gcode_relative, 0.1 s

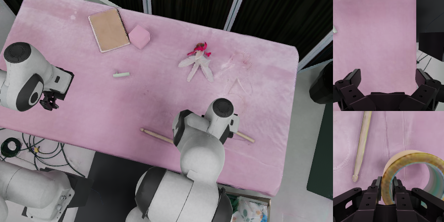R 420 -317 80, 0 0 -100, -100 -2 0, 15. L 331 246 301, -2 -2 -100, -100 1 1, 85. Camera 103 -225 1355, 26 8 -96, 29 -96 0

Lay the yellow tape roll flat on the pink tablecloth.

T1 G91 G1 X4.3 Y13.0 Z-0.4 A0.0 B0.0 C0.0 S0.0
